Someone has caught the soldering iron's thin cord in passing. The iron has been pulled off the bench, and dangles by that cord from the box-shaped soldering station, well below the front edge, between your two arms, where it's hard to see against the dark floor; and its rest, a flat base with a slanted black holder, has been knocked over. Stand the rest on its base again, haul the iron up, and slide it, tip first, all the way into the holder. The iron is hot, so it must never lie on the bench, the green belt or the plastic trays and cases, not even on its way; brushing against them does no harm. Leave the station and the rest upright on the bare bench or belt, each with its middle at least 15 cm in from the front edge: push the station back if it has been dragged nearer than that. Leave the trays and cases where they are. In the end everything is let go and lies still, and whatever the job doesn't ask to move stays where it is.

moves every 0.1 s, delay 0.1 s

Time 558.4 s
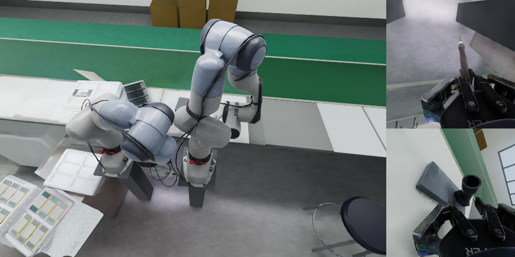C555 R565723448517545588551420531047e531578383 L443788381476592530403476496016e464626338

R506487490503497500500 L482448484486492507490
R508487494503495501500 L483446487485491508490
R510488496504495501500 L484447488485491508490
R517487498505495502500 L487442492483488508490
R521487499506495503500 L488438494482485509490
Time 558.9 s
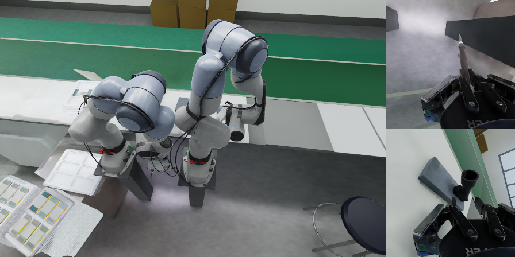C555 R567722445514544589549419533047e532578380 L437774378465593513406466491016e459606355

R518489499505496503500 L491449496486488507490e449442534
R519489493507496504500 L495447497486486506490e442445529
R519490486509495506500 L497446494485485506490
R517487475512496508500 L500443491483481506490
R515485466514499508500 L505439490482480504490
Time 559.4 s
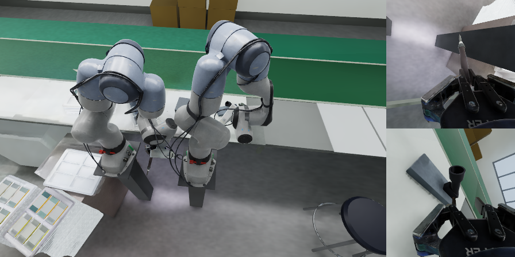C555 R572717443509537592548417529047e535578378 L435759378455589491413454482016e445589368

R510490470511500507500 L507450491485484501490
R504489470512501507500 L511449494486484499490
R497487470513501508500 L512449495487483499490
R495487473512501507500 L510453496489485499490
R495489470511502507500 L514451500490483498490
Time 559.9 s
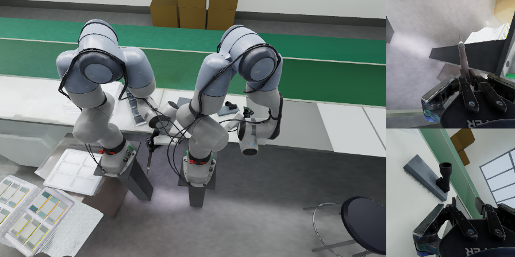C555 R576712434509523597553416515047e542580376 L437743378456584468419447473016e428579377

R495489469511502506500 L518448504491482498490
R494489470510502505500 L519449506492482498490
R494493477507501504500 L520447511494480497490
R494496485504500502500 L520447515496480497490
R493497492503499502500 L519449516497480497490
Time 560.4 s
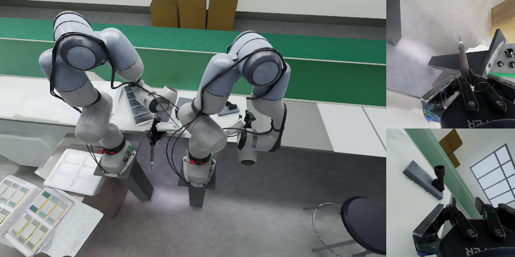C555 R577709425512513598557418504047e548583374 L441730383465581453426446461016e412574382

R493497495502498501500 L519449519498479497490
R493497495502498501500 L519450522499479497490
R493498495502498501500 L516454521500481497490
R495498495 L517455523502480498490
R497500495 L519455524503479498490
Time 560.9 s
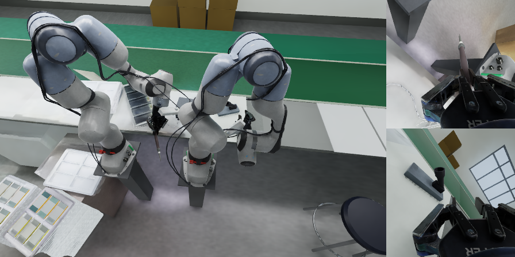C555 R575708425511512599558418503047e549583374 L447717392479582447436448444016e395572383

R499500496 L516462518502484498490
R499500498e502500495 L518462520503483498490
L520463521504482499490
L525462524506480499490e475502485
R500500502 L529461524507480499490e478502484
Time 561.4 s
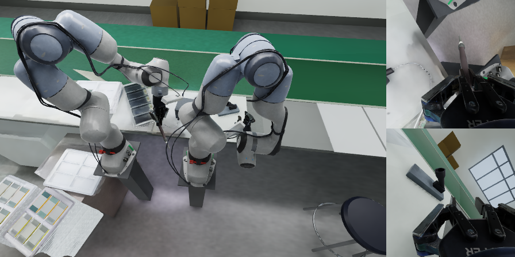C555 R575708423511511599558419502047e550584374 L453708402492586449449453428016e386573380

R499500503 L535462522507480498490
R500500503 L539464519507480497490
L545468517507481496490
L548470515506481496490
R502500500 L551473513506481495490
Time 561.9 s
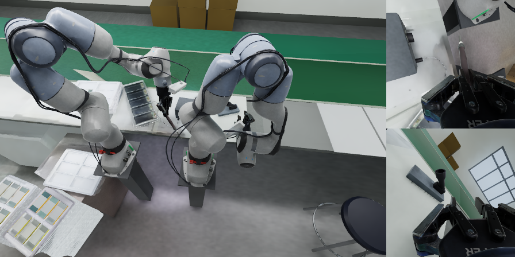C555 R574708424510511599558419503047e551584373 L464699412503591459467462413016e383573377

R503500499 L552475512505481495490
R502500500 L553478513505481494490
R502500500 L553481513505481495490
R502499501 L553485514505482495490
R502499501 L553488513504483495490
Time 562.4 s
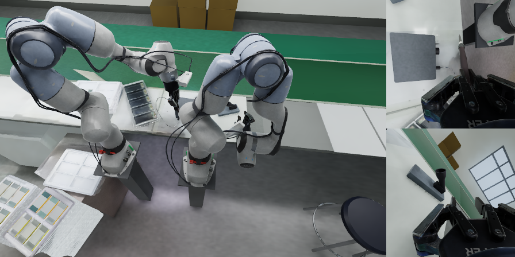C555 R574709423511511599558419503047e551584373 L479693419515595472485474404016e385572376

R502498501 L552491514503483495490
R501498501 L552492514503484495490
L552493516503483495490
L554493517504483494490
L555494519504482493490
